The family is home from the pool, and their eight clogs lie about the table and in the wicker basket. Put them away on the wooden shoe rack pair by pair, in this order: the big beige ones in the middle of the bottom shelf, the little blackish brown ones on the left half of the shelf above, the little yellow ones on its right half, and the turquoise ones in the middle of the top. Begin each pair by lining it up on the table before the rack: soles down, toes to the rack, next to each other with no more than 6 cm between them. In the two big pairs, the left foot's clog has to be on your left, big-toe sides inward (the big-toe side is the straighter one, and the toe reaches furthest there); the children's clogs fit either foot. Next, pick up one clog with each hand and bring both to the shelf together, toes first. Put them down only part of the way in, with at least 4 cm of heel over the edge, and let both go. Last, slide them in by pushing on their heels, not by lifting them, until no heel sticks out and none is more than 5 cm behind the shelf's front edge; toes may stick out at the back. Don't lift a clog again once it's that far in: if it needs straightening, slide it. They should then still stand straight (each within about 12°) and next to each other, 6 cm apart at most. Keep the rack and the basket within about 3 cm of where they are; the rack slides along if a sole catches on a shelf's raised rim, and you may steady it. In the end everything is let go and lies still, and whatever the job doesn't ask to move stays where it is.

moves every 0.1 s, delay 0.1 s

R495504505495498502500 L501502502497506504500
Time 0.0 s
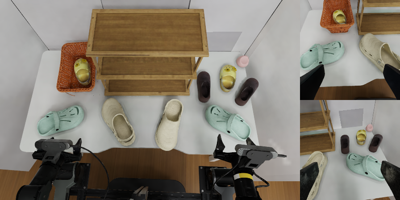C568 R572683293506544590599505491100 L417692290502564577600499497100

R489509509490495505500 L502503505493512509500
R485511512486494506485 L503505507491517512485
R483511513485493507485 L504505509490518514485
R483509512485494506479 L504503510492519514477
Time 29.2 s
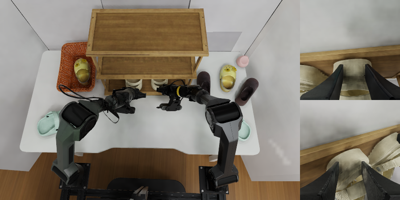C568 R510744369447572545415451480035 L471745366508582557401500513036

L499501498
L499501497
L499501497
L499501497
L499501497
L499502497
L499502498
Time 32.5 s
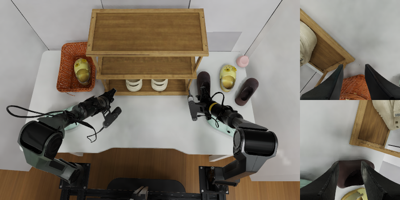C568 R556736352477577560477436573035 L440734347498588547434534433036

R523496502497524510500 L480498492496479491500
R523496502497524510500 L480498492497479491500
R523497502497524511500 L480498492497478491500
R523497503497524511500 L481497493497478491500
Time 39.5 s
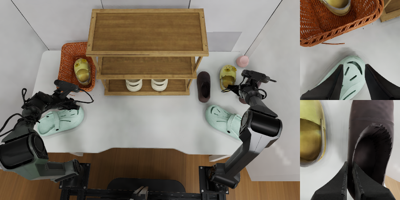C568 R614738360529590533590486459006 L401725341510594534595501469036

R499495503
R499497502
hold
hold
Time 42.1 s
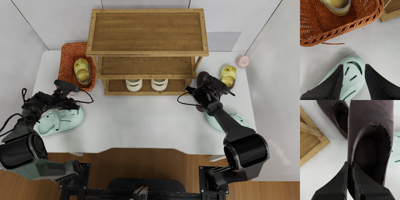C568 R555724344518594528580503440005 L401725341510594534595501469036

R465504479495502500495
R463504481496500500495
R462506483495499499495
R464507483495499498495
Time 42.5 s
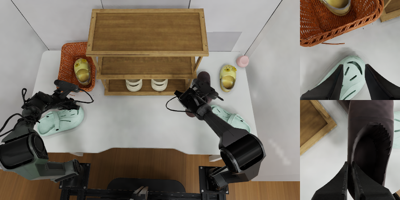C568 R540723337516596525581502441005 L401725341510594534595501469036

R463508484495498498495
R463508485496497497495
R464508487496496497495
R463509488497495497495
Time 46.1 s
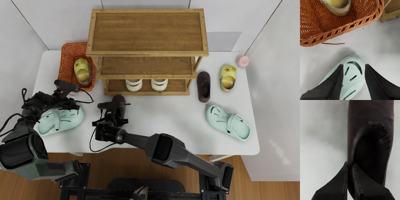C568 R449745326494590542599502510005 L401725341510594534595501469036

R504511501
R504509502501499498526
R504508502501499498526
R504509501500500498517
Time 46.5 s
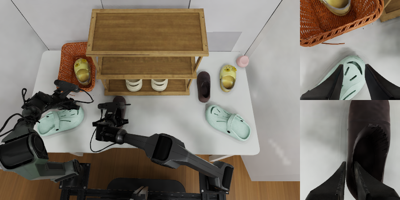C568 R449746326493590543599502511021 L401725341510594534595501469036

R504509501
R504508500
R504507500
R503505501
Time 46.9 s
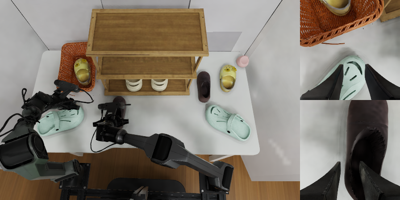C568 R450747326494590543599501511029 L401725341510594534595501469036

R501502501
hold
R501485498
R501468495
R509460495500496496500
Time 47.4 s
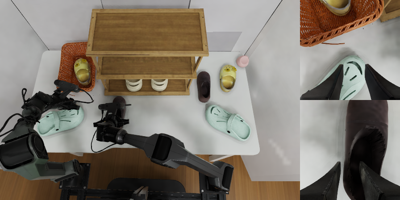C568 R451746326495590543599500511029 L401725341510594534595501469036

R515454496500491493500
R523467500499487488500
R530484502498484485500
R536497505497483482500
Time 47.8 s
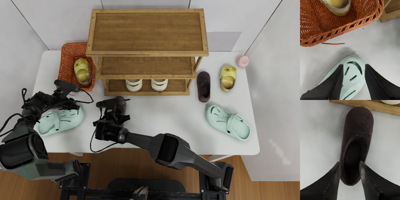C568 R454735326497590543597493522029 L401725341510594534595501469036

R538500507497483482500
R537499507497483483500
R536497507496482484500
R535496507496481485500
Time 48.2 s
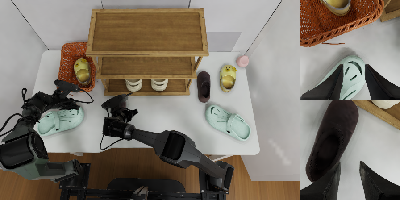C568 R467737328508591540588475540029 L401725341510594534595501469036

R534496508496481485500
R534496509496481486500
R533496509496480487500
R533495510496479487500
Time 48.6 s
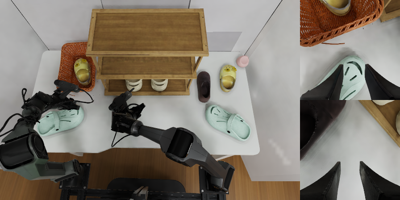C568 R481737331517591537570462561029 L401725341510594534595501469036

R533495510496479488500
R533495510496479488500
R533495510495479488500
R534495510495479488500
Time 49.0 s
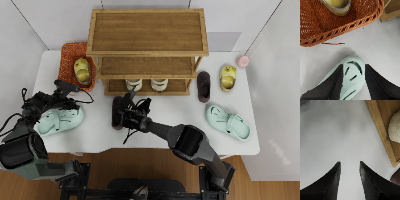C568 R491737333522591535550458576029 L401725341510594534595501469036

R534495510495479488500
R535495510495479489500
R535495510495479489500
R535495510494479490500
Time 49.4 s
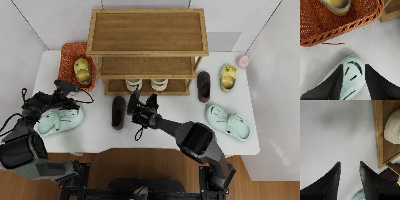C568 R504737337527590534522460589029 L401725341510594534595501469036

R535495510494478490500
R534495511494478490500
R534496510495478490500
R534495510495478490500
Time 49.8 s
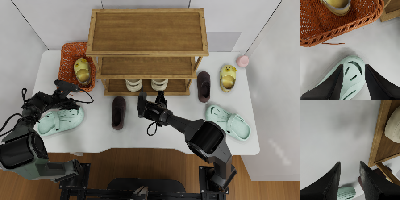C568 R515736340529590534499465594029 L401725341510594534595501469036

R535495510495478490500
R535495511495478490500
R535495510495477490500
R535495510495477490500
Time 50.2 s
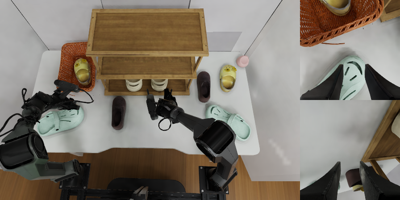C568 R528736343531588535469475592029 L401725341510594534595501469036

R534495510495477490500
R534495510495477491500
R534495510496477491500
R534495511496477490500
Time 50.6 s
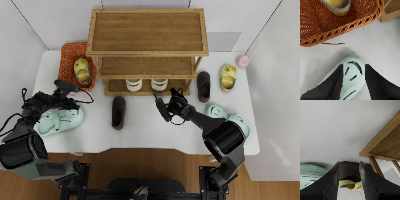C568 R538736346532588536448484584029 L401725341510594534595501469036

R534495511496477490500
R533494512496477490500
R533494512497477490500
R533494513497477490500
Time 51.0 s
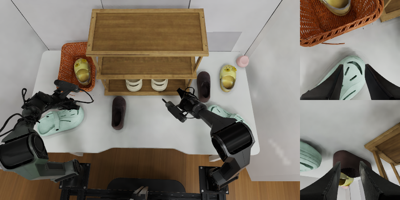C568 R550735349531586539428495569029 L401725341510594534595501469036

R533493514498477490500
R521494510499484493500
R518494511499485493500
R517494511500487494500
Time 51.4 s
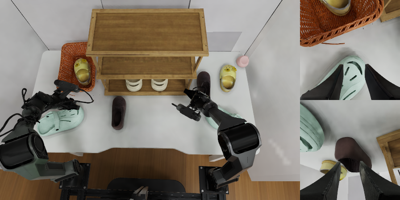C568 R559735353530585543414504551029 L401725341510594534595501469036

R518494512500486494500
R513495509500490495500
R510495507500492496500
R509495507500493496500
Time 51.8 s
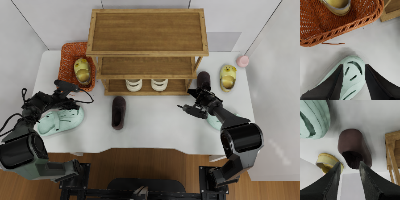C568 R564734356529584546409510540029 L401725341510594534595501469036

R509495508501493497500
R508495508501493497500
R507495509501493497500
R507495508501494497500
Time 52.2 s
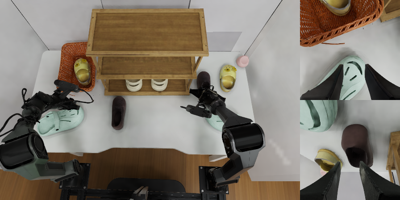C568 R567733358528583548406513533029 L401725341510594534595501469036

R507495508501494497500
R505495507501496498500
R503496506501497499500
R501496505
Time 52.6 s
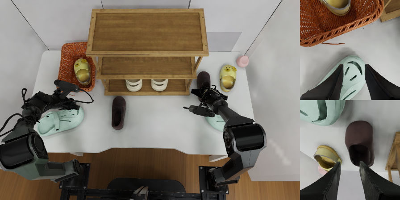C568 R569733359528582550405515528029 L401725341510594534595501469036

R500496505
R500496504
R500496504
R500497503
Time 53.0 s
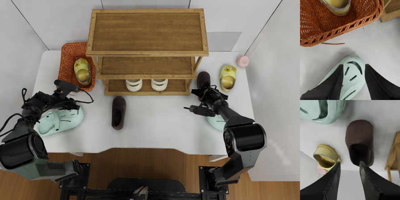C568 R569733359528582550405516527030 L401725341510594534595501469036

R500498503
hold
hold
hold
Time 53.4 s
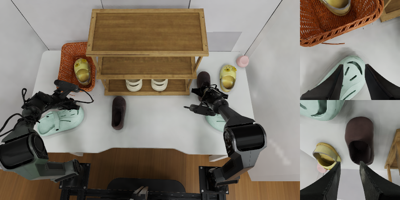C568 R569732360527581551405515527030 L401725341510594534595501469036

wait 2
R503513502
R507524505499499501500
R508531506
R508532505
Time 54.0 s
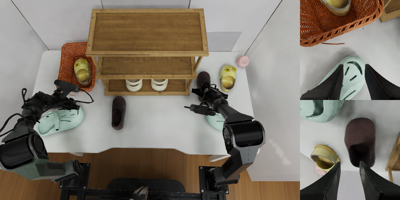C568 R570736362527582551405515526030 L401725341510594534595501469036

R505528503
R504525501
R503516498
R502510496
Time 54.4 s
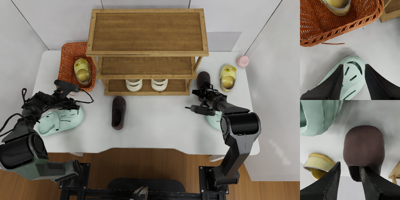C568 R572745364526582552404514526030 L401725341510594534595501469036

R501505495499500499470
R500505494499500499470
R500505494499500499485
R500505494
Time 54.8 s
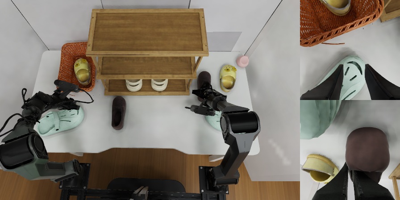C568 R572745365526581552404514525005 L401725341510594534595501469036

R500504495
R501504495
R501493495
R501481495500500499496
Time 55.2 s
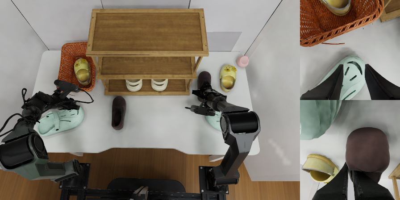C568 R572745364526581553404514525004 L401725341510594534595501469036

R501471496
R502463501
R501468505503501499497
R500477507504501500497
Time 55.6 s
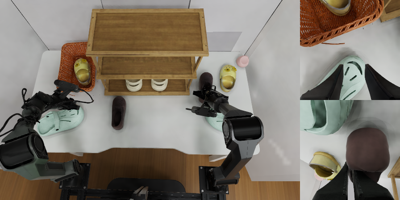C568 R572740361526583550404516525004 L401725341510594534595501469036

R500483510504500500497
R500485510504500500497
R499485510505500500497
R499485511505500500497
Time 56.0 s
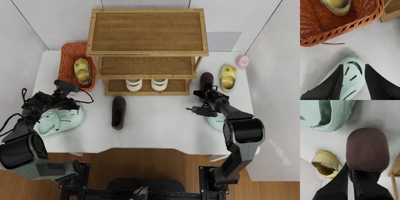C568 R572739361526583550404515525004 L401725341510594534595501469036

R500487510504500500497
R500491507
R500496503
hold
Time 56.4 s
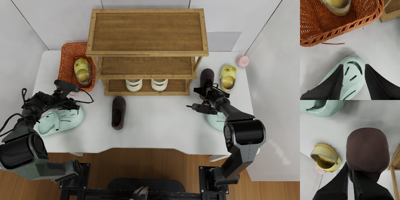C568 R572735363526581553404514526004 L401725341510594534595501469036

hold
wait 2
R495488490499499494497
R491476480498498489497
R488473469496499487497
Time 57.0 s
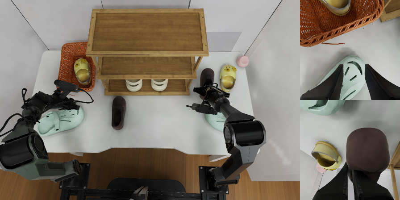C568 R571733362529580553405517525004 L401725341510594534595501469036

R489478461493500487497
R491489455490503489497
R491495453488504490497
R492498453488505491497
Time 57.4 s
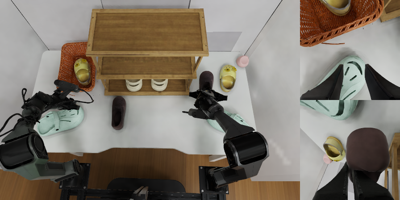C568 R566724352539578549408531524004 L401725341510594534595501469036

R489502454488506492497
R487504454487507493497
R486506455487507494497
R481507459489505495497
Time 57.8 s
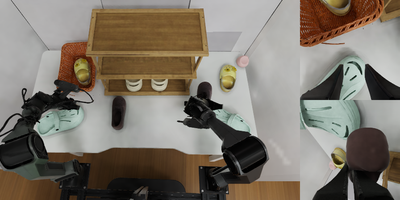C568 R561723338548580537412541524004 L401725341510594534595501469036

R475507465492503496497
R473508469493501497497
R469510477496498498497
R465511483498496500497
